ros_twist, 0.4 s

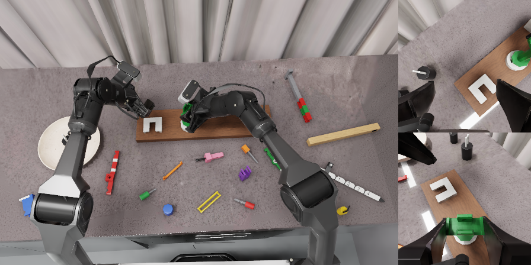R 452 32 110, 34 62 -71, 88 -48 0, 48. L 475 181 143, 46 -24 -86, -62 -78 -11, 90. Camera 2 9 852, 45 -1 -89, -3 -100 0

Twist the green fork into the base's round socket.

right_twist: {linear: {x: 0.000, y: -0.001, z: -0.003}, angular: {x: 0.00, y: 0.00, z: 0.00}}
right_gripper: {position: 0.004}
left_twist: {linear: {x: 0.000, y: 0.000, z: 0.000}, angular: {x: 0.00, y: 0.00, z: 0.00}}
left_gripper: {position: 0.090}
